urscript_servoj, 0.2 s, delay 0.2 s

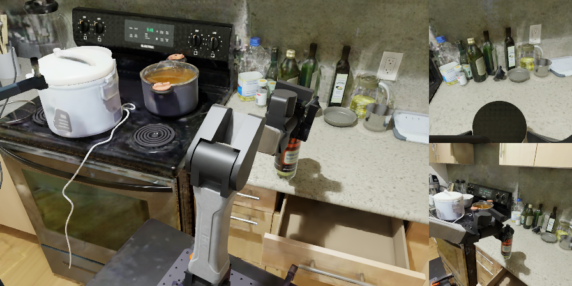R joints 1 99 63 26 -2 5, 526 16 662, 98 5 -18, 3 -99 -10, 74. Camera -316 -201 1189, 71 40 -58, 49 -87 0
servoj([0.0092, 1.7299, 1.0920, 0.4606, -0.0408, 0.0938])
rq_move(0)

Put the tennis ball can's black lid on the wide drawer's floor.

servoj([0.0107, 1.7328, 1.0888, 0.4742, -0.0383, 0.1002])
rq_move(16)
